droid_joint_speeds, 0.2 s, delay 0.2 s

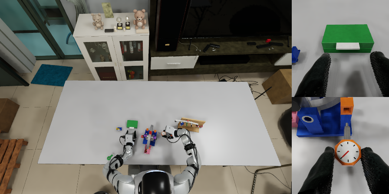R joints -34 -44 34 26 19 16 63, 334 -103 63, 19 73 -66, 96 -27 -2, 31. L joints -27 43 -77 15 -65 -25 37, 361 148 35, 96 -7 -26, -7 -100 0, 47. Camera 28 42 1169, 49 -1 -87, -1 -100 0

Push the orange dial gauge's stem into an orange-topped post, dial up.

[0.02, -0.01, -0.02, 0.00, 0.01, -0.02, -0.01, 1.00, 0.00, 0.00, 0.00, 0.00, 0.00, 0.00, 0.00, 0.38]
